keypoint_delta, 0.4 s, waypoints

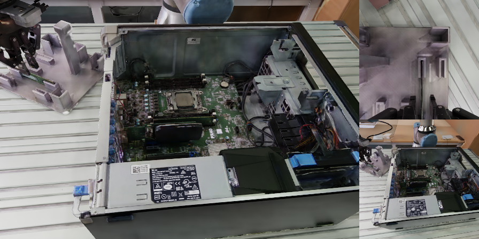R -339 442 502, 0 100 0, -39 0 -92, 23. Camera 499, 5 78 63, 100 -7 0

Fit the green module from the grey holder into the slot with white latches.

R501518500492500478510500521
